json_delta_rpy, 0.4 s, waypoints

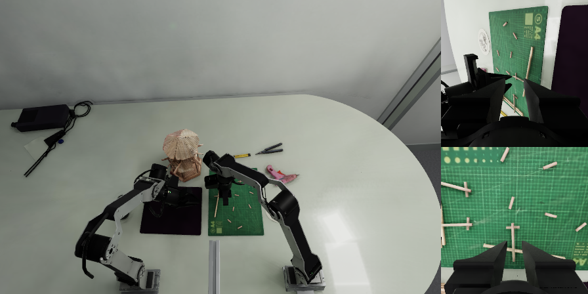R 318 -25 45, 0 1 -100, -100 -1 0, 21. L 256 86 109, 1 -79 -62, 1 62 -79, 26. Camera -106 -19 1015, 56 0 -83, -2 -100 -2

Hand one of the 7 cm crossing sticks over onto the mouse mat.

{"right": {"position": {"x": 2.3, "y": 4.5, "z": -29.7}, "rotation": {"roll": -0.7, "pitch": 0.3, "yaw": 0.8}, "grip": 0.23}, "left": {"position": {"x": 0.6, "y": -4.3, "z": -0.6}, "rotation": {"roll": -1.0, "pitch": 1.0, "yaw": -0.6}, "grip": 0.30}}
